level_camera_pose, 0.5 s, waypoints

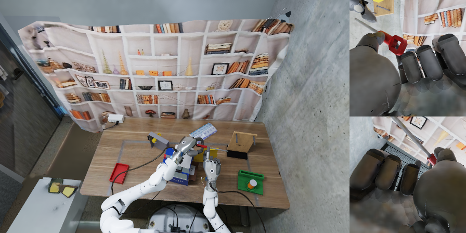R 189 976 551, 14 2 99, -28 96 2, 34, tips -56 -135 238, -54 -179 238, -21 -135 138, -1 -137 134, 13 -143 127. L 158 963 570, 75 62 23, 0 -35 94, 13, tips -59 154 214, -60 178 215, -33 154 123, -15 157 118, 1 164 112. Camera 1343, -1 77 64, 100 1 0
R547744388514502599472596502034t500500500i500500500m500500500r500500500l500500500 L540741393575562523500465594013t500500500i500500500m500500500r500500500l500500500

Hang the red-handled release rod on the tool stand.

R548744393514502599472596502000t509486494i507517494 L540741393575562523500465594000t500499501i500499500
